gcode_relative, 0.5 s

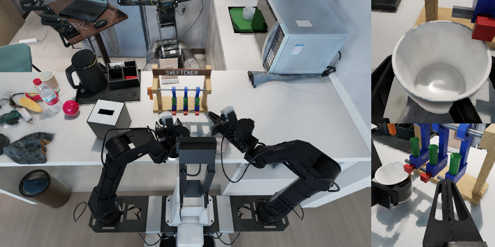R 310 -79 232, 80 58 -14, 58 -81 0, 0. L 358 101 110, 94 20 -29, 21 -98 0, 88. Camera -172 32 904, 55 -2 -84, -1 -100 1

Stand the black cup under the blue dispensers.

T2 G91 G1 X36.8 Y-41.9 Z-9.2 A0.0 B-0.2 C-10.9 S47.1
